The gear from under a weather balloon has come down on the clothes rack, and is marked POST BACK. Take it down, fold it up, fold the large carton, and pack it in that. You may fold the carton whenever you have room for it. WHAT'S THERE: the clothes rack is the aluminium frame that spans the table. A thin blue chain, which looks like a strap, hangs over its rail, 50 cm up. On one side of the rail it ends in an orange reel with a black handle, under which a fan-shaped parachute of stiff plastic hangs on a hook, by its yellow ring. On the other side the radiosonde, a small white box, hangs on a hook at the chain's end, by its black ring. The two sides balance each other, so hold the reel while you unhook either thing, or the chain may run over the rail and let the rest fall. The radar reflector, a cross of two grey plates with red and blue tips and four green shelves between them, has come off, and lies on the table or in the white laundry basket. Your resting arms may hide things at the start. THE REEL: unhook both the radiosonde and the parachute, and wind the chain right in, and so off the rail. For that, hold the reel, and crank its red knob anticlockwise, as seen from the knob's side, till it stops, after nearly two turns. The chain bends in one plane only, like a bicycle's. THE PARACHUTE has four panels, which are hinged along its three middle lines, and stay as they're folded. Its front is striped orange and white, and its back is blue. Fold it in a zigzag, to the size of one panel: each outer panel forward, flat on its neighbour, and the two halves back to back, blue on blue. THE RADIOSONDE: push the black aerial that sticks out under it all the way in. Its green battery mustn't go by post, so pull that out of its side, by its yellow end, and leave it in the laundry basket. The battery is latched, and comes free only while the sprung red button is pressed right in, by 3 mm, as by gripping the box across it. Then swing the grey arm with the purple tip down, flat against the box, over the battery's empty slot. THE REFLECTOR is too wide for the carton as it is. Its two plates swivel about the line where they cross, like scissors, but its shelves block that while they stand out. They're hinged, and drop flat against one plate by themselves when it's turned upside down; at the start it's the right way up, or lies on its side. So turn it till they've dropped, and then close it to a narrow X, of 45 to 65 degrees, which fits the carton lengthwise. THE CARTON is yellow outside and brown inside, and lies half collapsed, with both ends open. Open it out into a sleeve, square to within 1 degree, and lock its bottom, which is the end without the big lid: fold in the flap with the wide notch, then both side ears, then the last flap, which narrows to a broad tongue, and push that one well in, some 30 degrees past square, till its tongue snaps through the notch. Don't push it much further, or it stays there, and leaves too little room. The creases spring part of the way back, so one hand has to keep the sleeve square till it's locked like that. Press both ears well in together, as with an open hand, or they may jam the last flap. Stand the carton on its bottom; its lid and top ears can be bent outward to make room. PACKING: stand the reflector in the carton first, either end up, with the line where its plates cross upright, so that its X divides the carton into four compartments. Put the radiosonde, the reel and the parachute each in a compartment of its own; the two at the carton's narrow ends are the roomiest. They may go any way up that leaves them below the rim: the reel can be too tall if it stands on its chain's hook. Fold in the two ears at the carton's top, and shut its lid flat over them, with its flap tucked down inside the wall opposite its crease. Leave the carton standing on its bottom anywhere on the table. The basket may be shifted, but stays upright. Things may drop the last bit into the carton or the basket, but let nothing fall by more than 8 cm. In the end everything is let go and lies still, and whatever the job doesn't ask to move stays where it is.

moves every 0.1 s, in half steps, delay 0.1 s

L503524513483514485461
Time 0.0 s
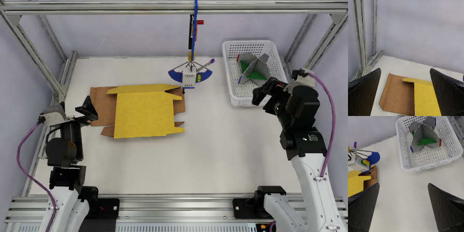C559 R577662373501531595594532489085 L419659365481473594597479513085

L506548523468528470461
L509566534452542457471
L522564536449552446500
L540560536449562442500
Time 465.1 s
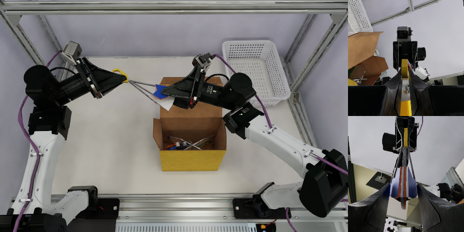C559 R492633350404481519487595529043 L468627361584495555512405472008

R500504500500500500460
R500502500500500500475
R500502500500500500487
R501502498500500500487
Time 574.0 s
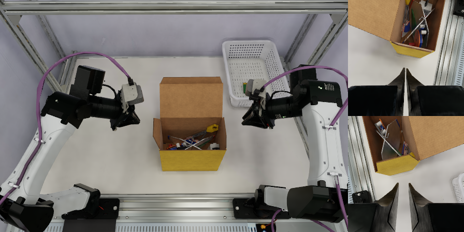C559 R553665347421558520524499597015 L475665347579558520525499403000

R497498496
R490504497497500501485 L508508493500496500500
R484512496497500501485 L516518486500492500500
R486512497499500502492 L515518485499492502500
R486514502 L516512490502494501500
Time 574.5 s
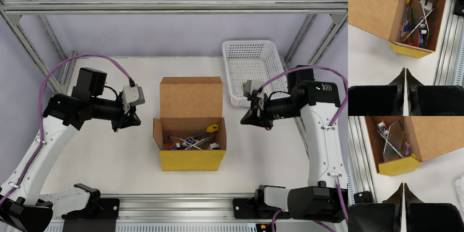C559 R552666346420558518523501597000 L476668346578559520526498403000

R486514506 L514504503504492500500
R483516507 L515512506503492499500
R488512510 L512510502502494501500
R494508512 L510504503503496499500
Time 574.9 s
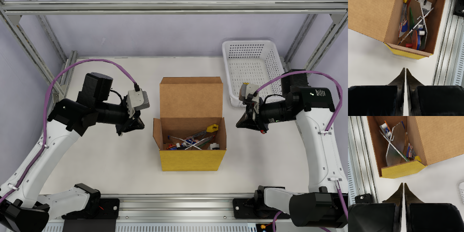C559 R549669345420557517522502598000 L478670345578559520527497404000

R495510513503504499500 L510500503505496498500
R492514512 L512506502504496500500
R493516510 L513510500
R493514510504504497500 L511504501
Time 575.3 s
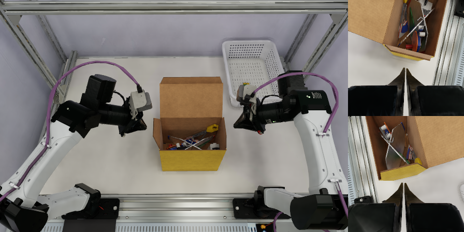C559 R547670345419556517522502597000 L480672345578559520527497404000

R499508511505504496500 L505500503504496500500
R501504512505506496500 L504496502504496500500
R505502512505506496500 L502496501
R505504512503504495500 L503496499
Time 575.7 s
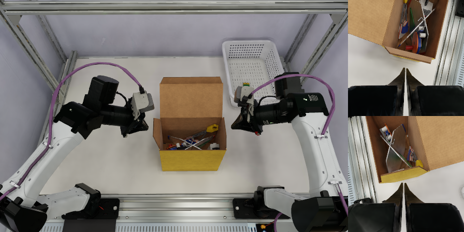C559 R546671345419556517522502597000 L481673346578559521528498404000

R508504511503504495500 L501496498
R508504511503504495500 L501496498
R508504511503504495500 L501496498
R508506511503504495500 L501496498
R508506511503504495500 L501496498
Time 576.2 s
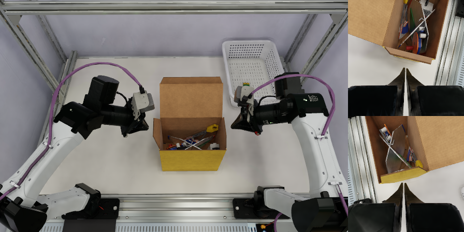C559 R546671345419556517522502597000 L481673346578559521528498404000

R508504511503504495500 L499496497
R508504511503504495500 L498496499
R508506511503504495500
R508506511503504495500
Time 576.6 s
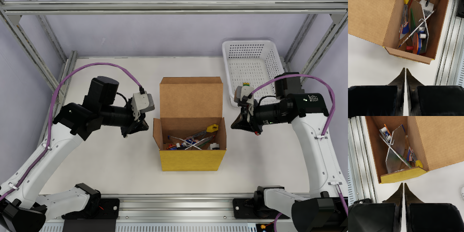C559 R546671345419556517522502597000 L481672346578559523529499404000

R508506511503504495500
R508506511503504495500
R508506511503504495500
R507504508503504495500
R506504505
R504502505
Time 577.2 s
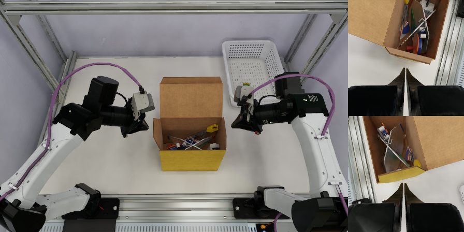C559 R546671346420556519523501597000 L481672346577559523529499404000

hold
R491500500 L513500500
R479500501 L527498500
R469500500 L538498500
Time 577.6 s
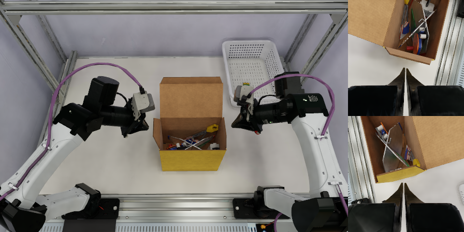C559 R546672346420557519524501597000 L482672345578559523528500404000

R466498500 L542500506
R469500504 L543502513
R471502508 L544502516
R470506509 L544502516
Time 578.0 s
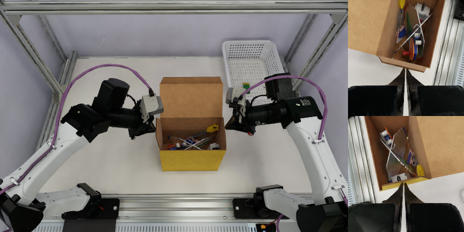C559 R540672345420557518522501598000 L488673344577560521527499404000

R469510508 L544502516502496496500
R469516508 L539508516503496495500
R470522509 L537516515502496496500
R475524509 L534524513
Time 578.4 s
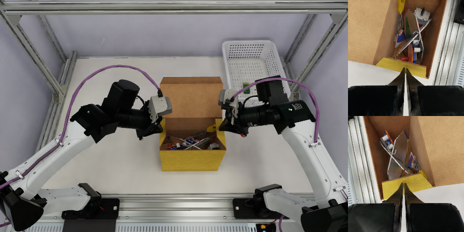C559 R536675345420558518522501597000 L493675344577560522528499404000

R481524510 L528528512
R486522511 L522528514
R490514511 L514522512
R493512510 L511522513
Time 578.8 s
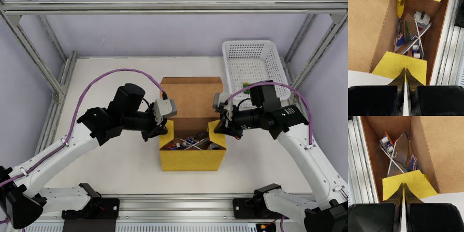C559 R533678345420558518523502597000 L497677345578558522528499404000

R493512510 L511524510
R494516508 L510528507
R494518508 L510532507
R496516507 L508530506
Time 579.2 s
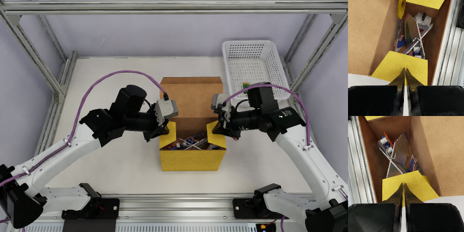C559 R532680345420557518523501597000 L498679345578558523528500404000

R496512507 L506526505
R499508506 L503522506
R500506504 L502520505
R503506504 L503520504
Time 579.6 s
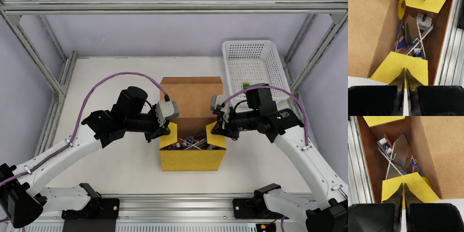C559 R531681346420557519523501597000 L498680346579557524528500404000

R503506504 L501520503
R503506504 L501520503495498504500
R503506504 L499522502495498504500
R503506504 L499522502495500504500
R503506504 L499522502497500505500
